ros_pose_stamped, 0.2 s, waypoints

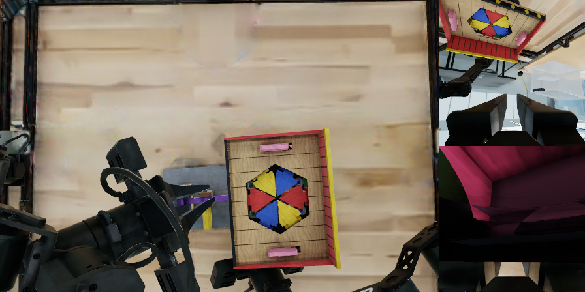R -131 -29 58, 63 35 -69, 7 -91 -40, 17. L -33 33 364, 32 -76 -56, 91 41 -4, 13. Camera 3 -4 870, 5 3 -100, 0 -100 -3
right_pose: {position: {x: -0.1310, y: -0.0294, z: 0.0579}, orientation: {x: -0.918, y: 0.037, z: -0.337, w: 0.206}}
right_gripper: {position: 0.0169}
left_pose: {position: {x: -0.0328, y: 0.0329, z: 0.3637}, orientation: {x: 0.474, y: 0.747, z: -0.268, w: 0.382}}
left_gripper: {position: 0.0128}

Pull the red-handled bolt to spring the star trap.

right_pose: {position: {x: -0.1390, y: -0.0293, z: 0.0579}, orientation: {x: -0.917, y: 0.041, z: -0.340, w: 0.206}}
right_gripper: {position: 0.0000}
left_pose: {position: {x: -0.0335, y: 0.0325, z: 0.3637}, orientation: {x: 0.475, y: 0.746, z: -0.268, w: 0.382}}
left_gripper: {position: 0.0124}
